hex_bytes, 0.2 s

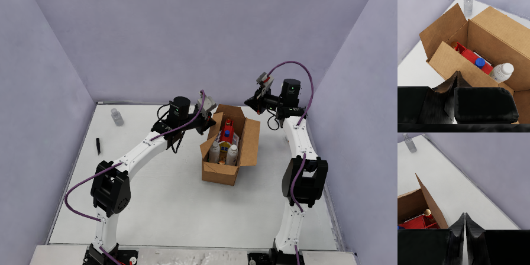R 196 739 661, -75 26 61, 63 0 78, 0. L 54 755 567, 84 30 45, 47 1 -88, 0. Camera 980, -1 83 56, 100 1 0

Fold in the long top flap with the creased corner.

800800800800800800FFF7858028338267E77EEFFF
